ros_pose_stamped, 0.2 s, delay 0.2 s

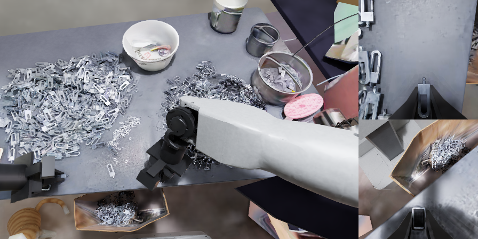R 383 -27 14, -45 29 -85, 60 80 -4, 16. L 392 250 14, 13 -46 -88, -98 -18 -5, 13. Camera 302 -55 559, 42 -4 -91, -3 -100 3
right_pose: {position: {x: 0.3834, y: -0.0266, z: 0.0138}, orientation: {x: -0.309, y: -0.910, z: -0.066, w: 0.267}}
right_gripper: {position: 0.0159}
left_pose: {position: {x: 0.3922, y: 0.2498, z: 0.0136}, orientation: {x: 0.741, y: -0.625, z: 0.202, w: 0.138}}
left_gripper: {position: 0.0133}

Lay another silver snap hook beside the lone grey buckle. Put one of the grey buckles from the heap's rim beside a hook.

right_pose: {position: {x: 0.3832, y: -0.0268, z: 0.0139}, orientation: {x: -0.309, y: -0.910, z: -0.065, w: 0.268}}
right_gripper: {position: 0.0056}
left_pose: {position: {x: 0.3923, y: 0.2499, z: 0.0136}, orientation: {x: 0.741, y: -0.626, z: 0.202, w: 0.137}}
left_gripper: {position: 0.0048}
